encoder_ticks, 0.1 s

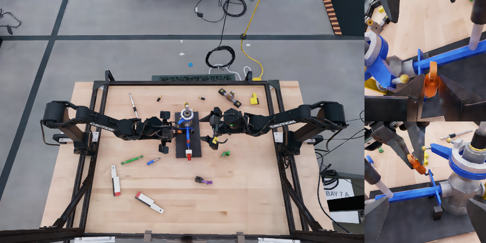R joints -10 86 32 25 -1 1, 67 -63 109, 14 87 -48, 98 -17 -2, 78. L joints 4 94 41 18 -12 27, 62 38 89, 25 -78 -57, -88 6 -47, 13. Camera -300 -2 1023, 40 2 -92, 1 -100 -2
1932,3023,2409,2332,2037,2065,78,2090,3119,2510,2252,1911,2351,13

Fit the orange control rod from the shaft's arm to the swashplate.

1932,3023,2409,2332,2037,2065,79,2125,3107,2468,2323,1979,2293,0
